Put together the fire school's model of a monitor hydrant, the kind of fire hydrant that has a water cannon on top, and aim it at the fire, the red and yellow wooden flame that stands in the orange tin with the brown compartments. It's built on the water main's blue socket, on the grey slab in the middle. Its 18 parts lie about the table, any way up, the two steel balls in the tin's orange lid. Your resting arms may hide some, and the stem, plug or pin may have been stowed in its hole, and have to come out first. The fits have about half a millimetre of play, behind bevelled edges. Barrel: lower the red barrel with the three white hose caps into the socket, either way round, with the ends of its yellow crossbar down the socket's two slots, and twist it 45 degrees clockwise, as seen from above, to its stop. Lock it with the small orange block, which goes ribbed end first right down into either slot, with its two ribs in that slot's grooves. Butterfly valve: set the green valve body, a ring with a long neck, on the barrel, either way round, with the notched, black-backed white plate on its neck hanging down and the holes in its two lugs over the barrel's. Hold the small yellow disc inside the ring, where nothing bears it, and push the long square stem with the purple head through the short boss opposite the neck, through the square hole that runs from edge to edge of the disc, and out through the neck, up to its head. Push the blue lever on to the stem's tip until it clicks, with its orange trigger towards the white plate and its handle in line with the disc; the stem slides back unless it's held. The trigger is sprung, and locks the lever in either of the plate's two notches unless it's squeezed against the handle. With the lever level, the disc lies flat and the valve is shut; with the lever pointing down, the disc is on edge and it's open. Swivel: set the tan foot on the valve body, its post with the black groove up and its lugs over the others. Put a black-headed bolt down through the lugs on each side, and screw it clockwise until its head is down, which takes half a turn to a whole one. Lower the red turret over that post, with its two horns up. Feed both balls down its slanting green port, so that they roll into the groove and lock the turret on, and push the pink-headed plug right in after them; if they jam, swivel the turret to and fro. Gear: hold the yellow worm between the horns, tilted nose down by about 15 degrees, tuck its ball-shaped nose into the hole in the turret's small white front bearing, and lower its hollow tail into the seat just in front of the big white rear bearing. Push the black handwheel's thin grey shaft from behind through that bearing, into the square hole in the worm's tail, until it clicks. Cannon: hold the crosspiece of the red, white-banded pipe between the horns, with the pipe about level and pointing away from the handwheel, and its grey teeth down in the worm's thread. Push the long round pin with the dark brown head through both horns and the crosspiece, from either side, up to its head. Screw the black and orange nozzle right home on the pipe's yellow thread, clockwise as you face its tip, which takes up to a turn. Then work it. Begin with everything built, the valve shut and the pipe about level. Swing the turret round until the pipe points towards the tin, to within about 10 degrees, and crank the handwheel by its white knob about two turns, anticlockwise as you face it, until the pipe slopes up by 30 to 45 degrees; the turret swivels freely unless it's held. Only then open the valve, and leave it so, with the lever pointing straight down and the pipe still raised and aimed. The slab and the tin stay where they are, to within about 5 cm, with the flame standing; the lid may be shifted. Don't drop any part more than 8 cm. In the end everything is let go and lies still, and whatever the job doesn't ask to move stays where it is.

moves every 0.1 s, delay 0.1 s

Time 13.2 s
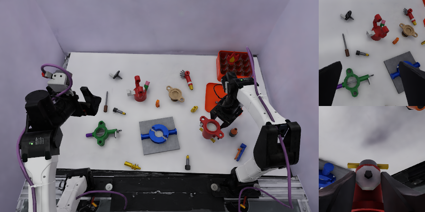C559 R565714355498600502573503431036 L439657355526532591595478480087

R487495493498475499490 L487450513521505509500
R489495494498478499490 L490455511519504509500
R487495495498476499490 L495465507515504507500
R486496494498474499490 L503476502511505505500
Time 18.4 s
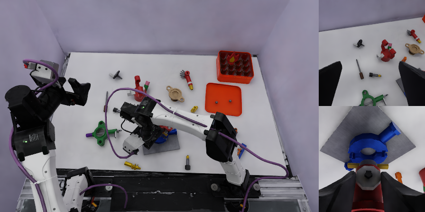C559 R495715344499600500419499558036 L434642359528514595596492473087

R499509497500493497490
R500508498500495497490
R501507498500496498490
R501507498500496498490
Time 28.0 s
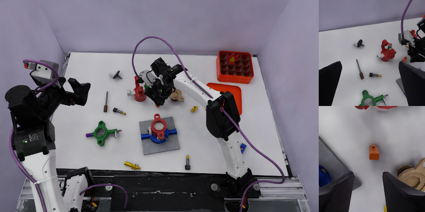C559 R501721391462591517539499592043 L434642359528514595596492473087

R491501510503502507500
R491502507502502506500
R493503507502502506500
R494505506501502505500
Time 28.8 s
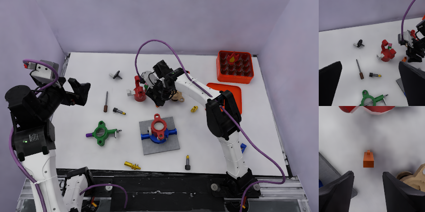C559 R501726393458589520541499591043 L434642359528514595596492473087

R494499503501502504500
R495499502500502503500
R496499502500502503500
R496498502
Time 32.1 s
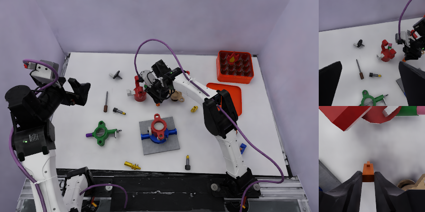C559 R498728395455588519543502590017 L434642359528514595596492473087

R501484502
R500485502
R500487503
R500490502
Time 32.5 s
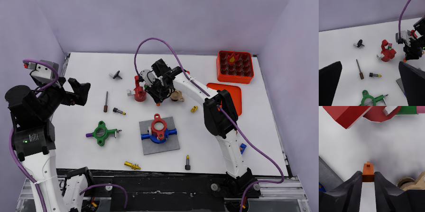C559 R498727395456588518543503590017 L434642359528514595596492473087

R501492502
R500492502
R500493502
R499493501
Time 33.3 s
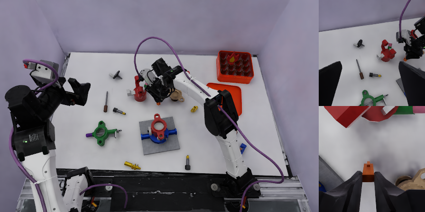C559 R499725395456588519543501590017 L434642359528514595596492473087

hold
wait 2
R500499500499505500490
R501497501499510499490
R502495501498515498490
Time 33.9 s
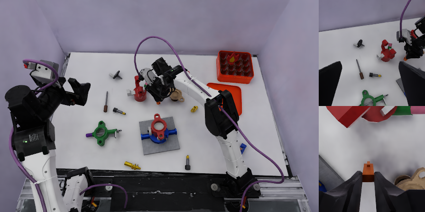C559 R499724395456588520543501590017 L434642359528514595596492473087

R502493500498518498490
R501494497497521498490
R499497495497522498490
R498497494497523498490
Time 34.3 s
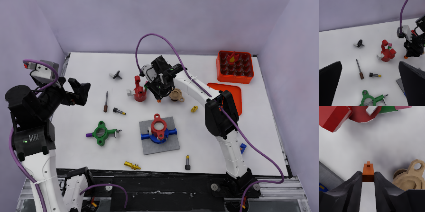C559 R500722397461588527557500582017 L434642359528514595596492473087

R497497496498524499490
R498498497499524499490
R499501497499525499490
R499503497500525500490
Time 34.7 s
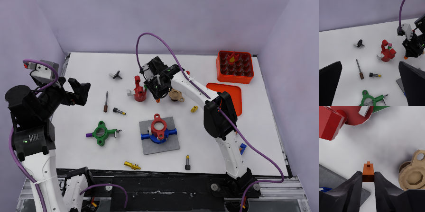C559 R498720396468589533571500570017 L434642359528514595596492473087

R498503498500525501490
R498504499502526502490
R498504500503527502490
R498508498503525502490
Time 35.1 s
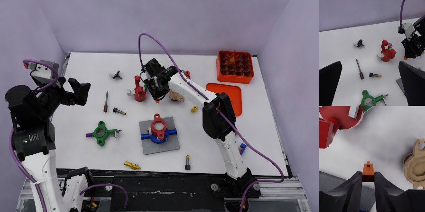C559 R498720396475588540584499554017 L434642359528514595596492473087

R499511495502521501490
R500512494501516500490
R501513496502515501490
R501514498503515501490
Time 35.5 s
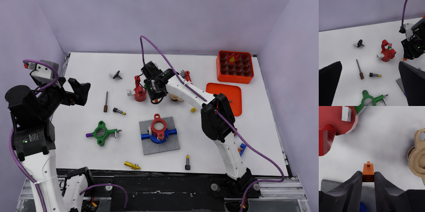C559 R497721395481587545592500539017 L434642359528514595596492473087

R501516498503517501490
R500515499504517502490
R499512499503513501490
R501511498502509500490
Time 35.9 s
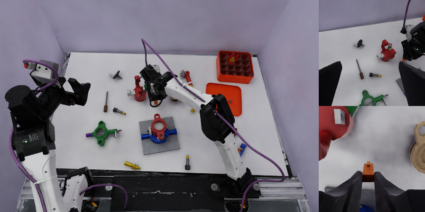C559 R497724394486586549596500527017 L434642359528514595596492473087

R501508499501506500490
R502508499501505499490
R502508498501504499490
R502508498501503499490
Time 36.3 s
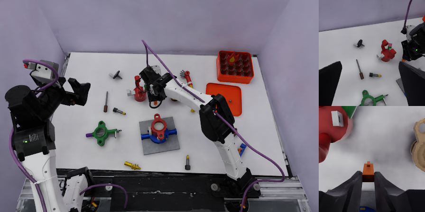C559 R497724395487585551597501523017 L434642359528514595596492473087

R502508497
R501504498
hold
R499498501
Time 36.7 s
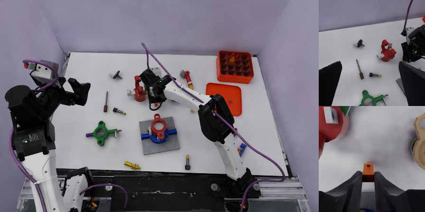C559 R498726394489585551598500521017 L434642359528514595596492473087

hold
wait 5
R499504500
R497507500500500501490
R497511500
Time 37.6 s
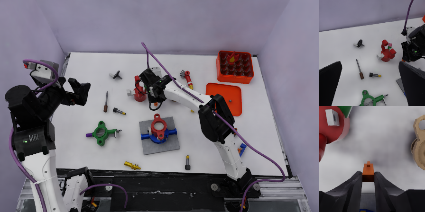C559 R497726394489585552598500520017 L434642359528514595596492473087

R498515499
R499515499
R499514500499500500490
R499509501
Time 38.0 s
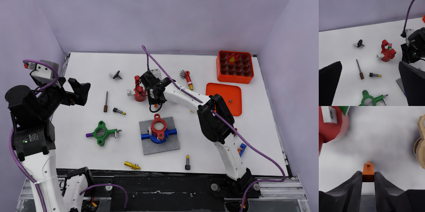C559 R498729393489585552598500521017 L434642359528514595596492473087

R499507501
R499507500499500500515
R499507500499500500515
R500508500499500500514
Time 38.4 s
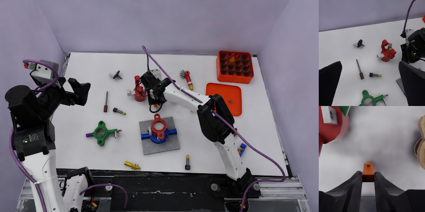C559 R497729394489584552598500521017 L434642359528514595596492473087

R500508500
R500508499
R500507499
R501507499
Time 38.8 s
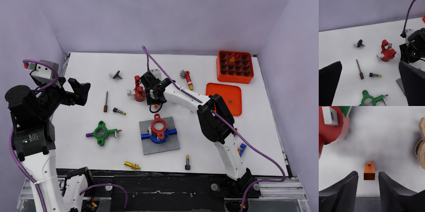C559 R497729394488584553598501521030 L434642359528514595596492473087

R503502496498500498500
R505498493497500497500
R503489493498500498500
R501479493499500499500
R499470494
R498461494
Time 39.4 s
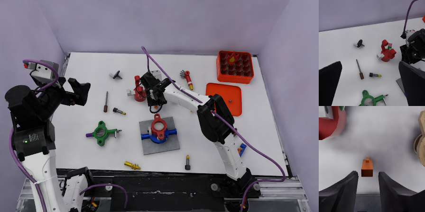C559 R498730392490586551598499520030 L434642359528514595596492473087

R499464496
R500469498
R501475499
R500481500
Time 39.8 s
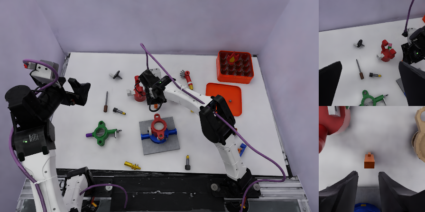C559 R498725391490586550598499521030 L434642359528514595596492473087

R500482501
R499481501
R499482502
R499486501
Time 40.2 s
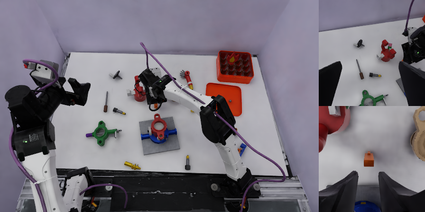C559 R498724391490586550598499521030 L434642359528514595596492473087

R500492500
hold
R501504500
R501504500
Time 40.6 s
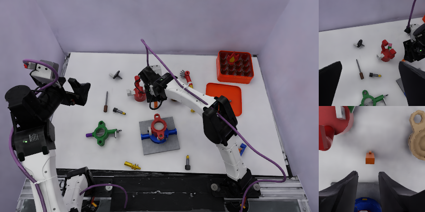C559 R497719391489585552598501521030 L434642359528514595596492473087

R500504501
R500504501
R500504501
R500504500
R500504500
R500504500
R500504500
R500501498497494499500
R501498496495489499500
R501495493493484498500
R502494491491481498500
R503494492490477499500
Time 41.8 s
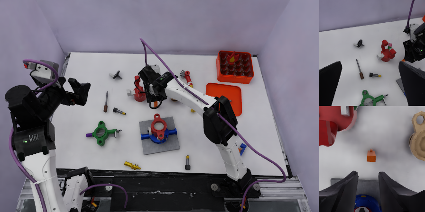C559 R497717390486586549596500528030 L434642359528514595596492473087

R506496495490475499500
R508499497490474500500
R508502497490472501500
R508505499491475502500
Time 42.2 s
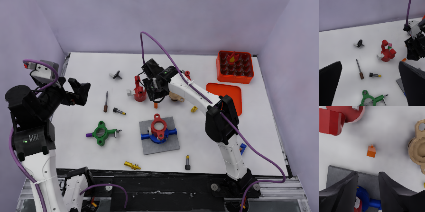C559 R498714390478588542590502543030 L434642359528514595596492473087

R508507501492477502500
R507509501493476503500
R506511499493473504500
R505511497493470506500
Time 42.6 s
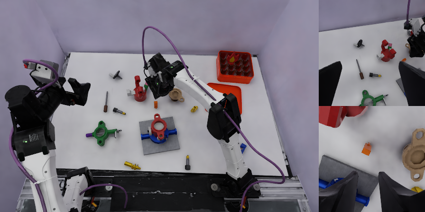C559 R501712392470590533581505559030 L434642359528514595596492473087

R504511497494468508500
R503512497495468510500
R502512497496467511500
R501513496497467512500
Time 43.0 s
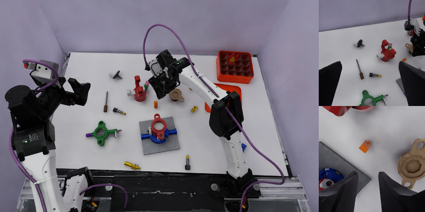C559 R504713393458588520562512578030 L434642359528514595596492473087

R500515495498467513500
R500517494499468515500
R500517493499469516500
R500519493500470518500
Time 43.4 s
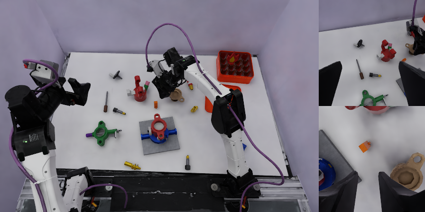C559 R505715394446584509539515591030 L434642359528514595596492473087

R498518495502471519500
R494516495504473520500
R491513495505475520500
R488510495506477520500
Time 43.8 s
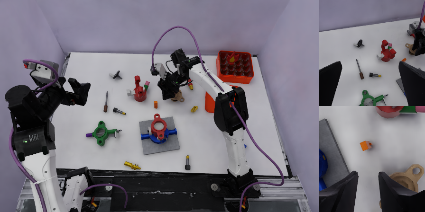C559 R507718395435576498516515598030 L434642359528514595596492473087

R488508496506478520500
R489511498507479522500
R491515499508479523500
R494519496505483520500
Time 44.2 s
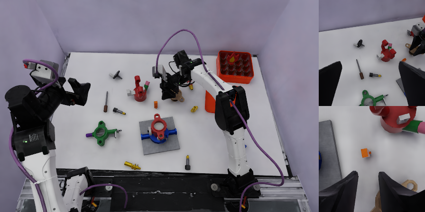C559 R504718396426567493497507600030 L434642359528514595596492473087

R494518494502486516500
R494515492500489513500
R494513491499491512500
R496515489497493511500
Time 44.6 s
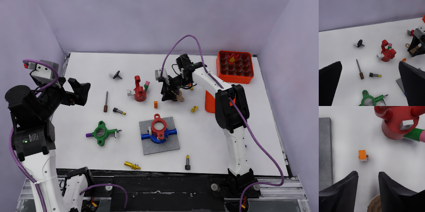C559 R504722396421560489487501599030 L434642359528514595596492473087

R497516489496494510500
R498515490496494509500
R498511492496495508500
R499510492496496507500
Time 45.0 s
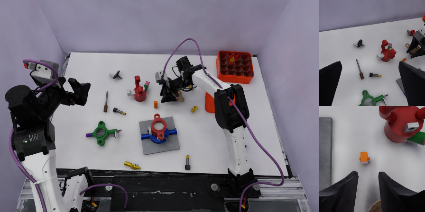C559 R503724395419557487483499599030 L434642359528514595596492473087

R500508491495496507500
R500508491495496506500
R500507491495497506500
R500508491494497506500
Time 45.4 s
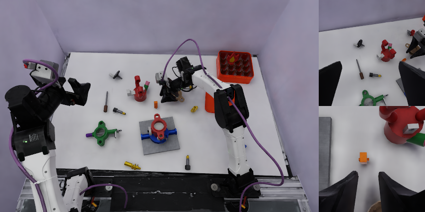C559 R502725396419556486482498598030 L434642359528514595596492473087

R500507491494497505500
R499504493496498504500
R499500495497498503500
R498497495
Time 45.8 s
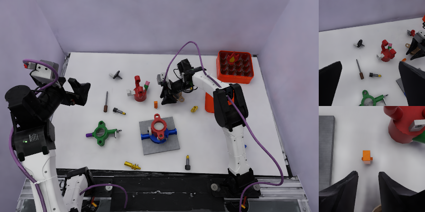C559 R503728394417553483481502598030 L434642359528514595596492473087

R498495499
R499497499
R500498500
R500498501
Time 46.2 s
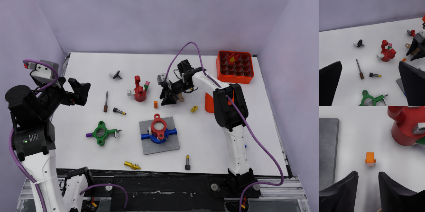C559 R503727393416551481479503598030 L434642359528514595596492473087

R500498501
R500498502
R500497502
R499497503
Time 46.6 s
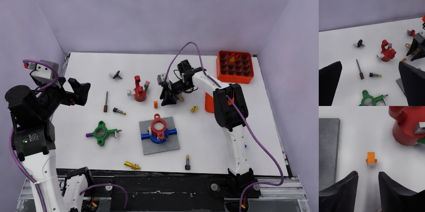C559 R503727393416551480479504598030 L434642359528514595596492473087

R499498503
R500499502
hold
hold
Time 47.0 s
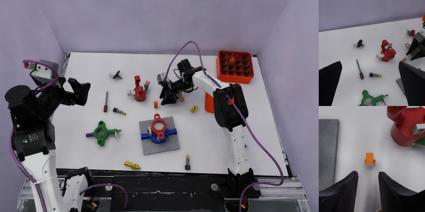C559 R503727393416551481479503598030 L434642359528514595596492473087

hold
R495505502502501501500
R490509504504502502500
R490509504504502502500
R490512501
R489510499
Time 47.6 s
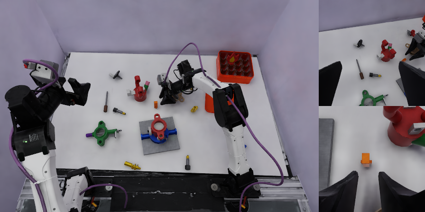C559 R502728395415550483481500598030 L434642359528514595596492473087

R489512497
R491513495
R492515494498500498500
R493516494498500498500
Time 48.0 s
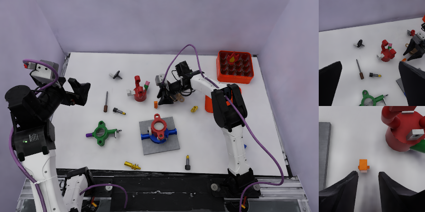C559 R499729395414549484481497598030 L434642359528514595596492473087

R494518494497500498500
R494518494497501498500
R496516495497501498500
R497513495498501498500
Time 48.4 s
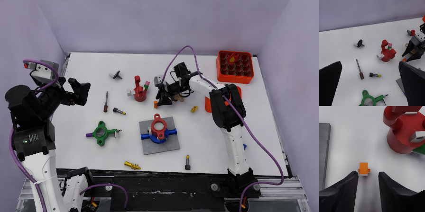C559 R497731394414549484480498598030 L434642359528514595596492473087

R498512495498501497500
R499512495498501497500
R499513495498501497500
R499512495498501498500
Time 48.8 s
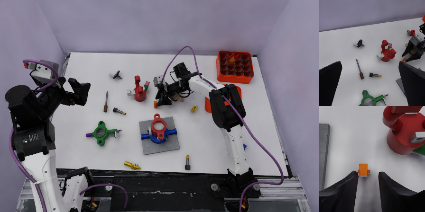C559 R497731394414549484480498598030 L434642359528514595596492473087

R499511495498500498500
R500508497
R500504500
hold
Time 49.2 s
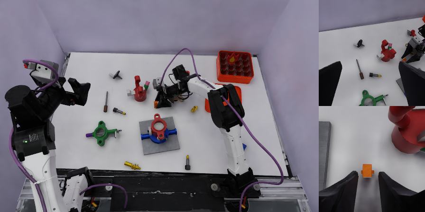C559 R497734393415550483480500598030 L434642359528514595596492473087

R500498501
R500498501
R500498501
R500498501
R500498501
R500498501
R500498500
R500498501
R500498500
R500497500
R500495500
R500496500
R500495501
R499495501
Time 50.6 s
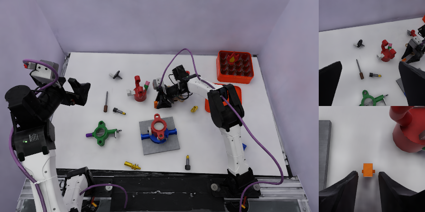C559 R497734392416551483481501598030 L434642359528514595596492473087

R499495502
R499495502
R499495502
R499496501
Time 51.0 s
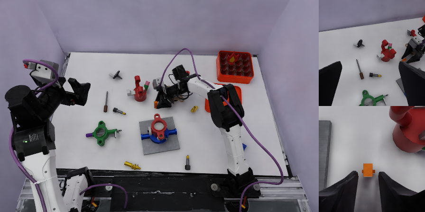C559 R497734393416551483481501598030 L434642359528514595596492473087

R499497501
R500497501
R500497500
R500497500
R500498500
R500498500
hold
hold
R500498500
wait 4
R500498500500500501469
R500498500500500500469
R500498500500500500480
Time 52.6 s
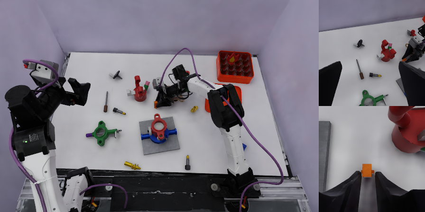C559 R497734393415551483481501598016 L434642359528514595596492473087

R500499500500500500489
R500498501500500501489
R500498501500500501489
R500489500
R499481500
R499467500
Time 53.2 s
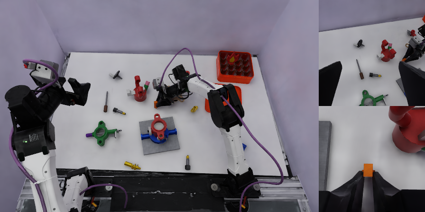C559 R497734392416551482480501598012 L434642359528514595596492473087

R499455500
R500461500
R501475498
R501491496
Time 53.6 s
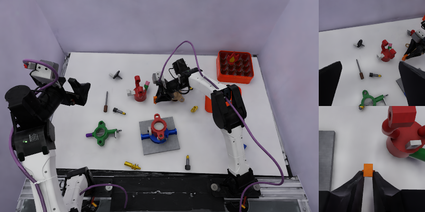C559 R496725394415550483481499598012 L434642359528514595596492473087

R501501496
R501502497
R501502498
hold
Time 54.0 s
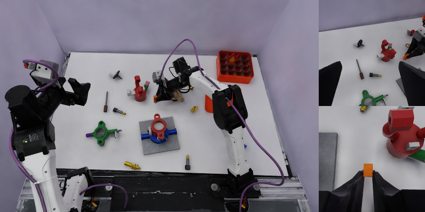C559 R497722393415550483480500598012 L434642359528514595596492473087

hold
hold
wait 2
R501490496
R503479492
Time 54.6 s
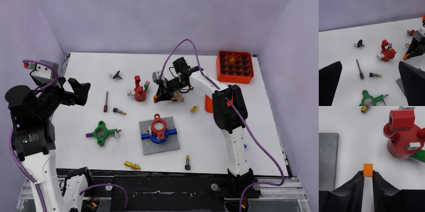C559 R497722393415550483480500598012 L434642359528514595596492473087

R510470482500501498490
R515461473501503497490
R520464464502507494490
R524475461502510490490
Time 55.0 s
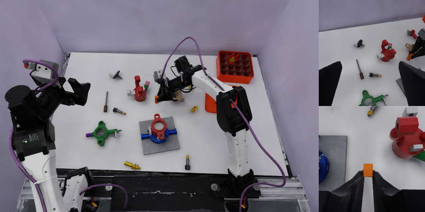C559 R498717389415550482480501598012 L434642359528514595596492473087

R523490465501512488490
R521501468502516487490
R521508469503519488490
R519509475503519489490
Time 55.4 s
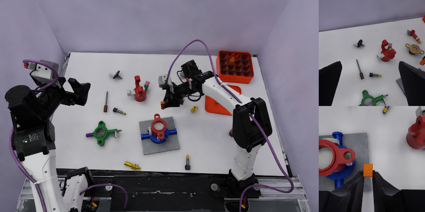C559 R505707376417555489488502599012 L434642359528514595596492473087

R518506479505521492490
R517506481507524494490
R515510486505521495490
R514509484506524498490
